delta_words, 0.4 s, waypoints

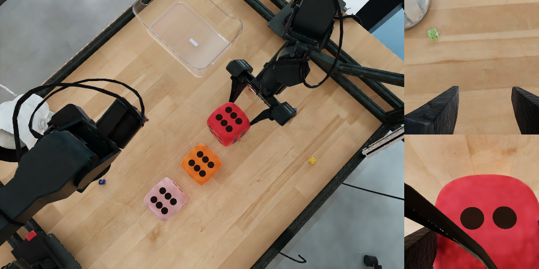R 93 614 146, -51 67 -54, 62 -14 -77, 67. L -224 557 83, -30 88 36, 76 0 65, 37. Camera 705, 0 99 15, 100 0 0

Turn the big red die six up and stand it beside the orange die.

R right 16 down 33 near 7 tipaway 8 ccw 6 tipleft 4 close 7 L right 0 close 1
